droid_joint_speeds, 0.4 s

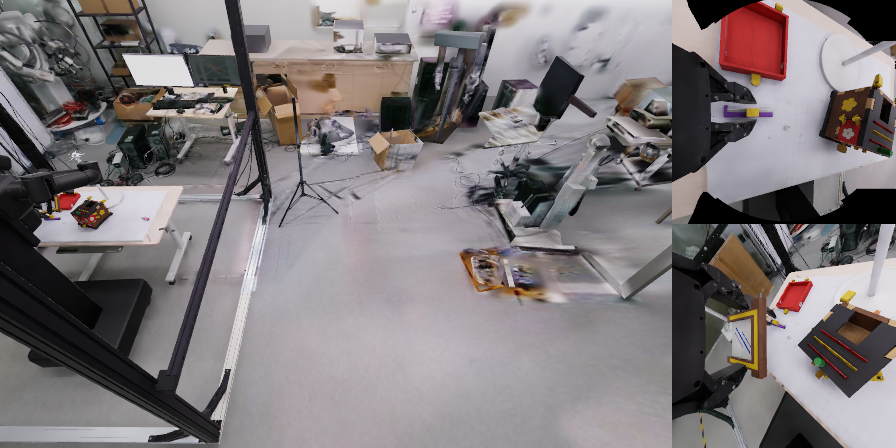R joints -70 -26 91 -134 146 -66 -11, 276 120 233, 13 56 -82, -87 -33 -37, 98. L joints -65 60 -112 -72 31 -12 -38, 380 308 44, 3 -51 -86, -100 -6 0, 33. Camera -1253 -1711 1713, 67 -1 -74, -2 -100 0

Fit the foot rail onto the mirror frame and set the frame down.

[0.00, 0.00, 0.00, 0.00, 0.00, 0.00, 0.00, 0.47, 0.05, -0.07, 0.00, 0.07, 0.01, -0.01, 0.04, 0.69]
